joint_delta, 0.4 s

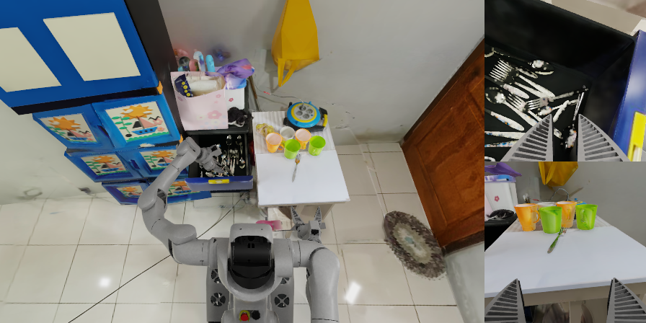R joints -143 5 7 -160 7 2 6, 282 -266 47, 93 -3 -36, -4 -100 -2, 119. L joints 0 50 52 -92 -11 53 -65, 576 173 -77, 14 -40 -90, -91 -41 4, 32. Camera -199 4 1290, 52 3 -86, 2 -100 -2

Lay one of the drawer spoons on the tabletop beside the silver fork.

L362349725757574307425495
